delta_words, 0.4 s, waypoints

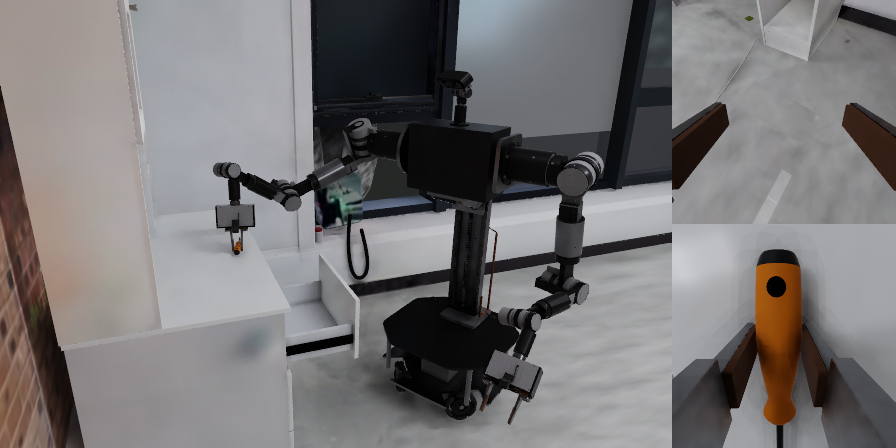R -374 743 1773, 2 98 -18, -99 0 -11, 25. L 449 984 1151, -48 66 -57, -77 0 64, 74. Base. Head -28 39. Camera 754, 0 34 94, 100 0 0

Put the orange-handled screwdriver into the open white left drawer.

R right 10 up 25 near 5 tipaway 0 close 25 L down 1 B500500500
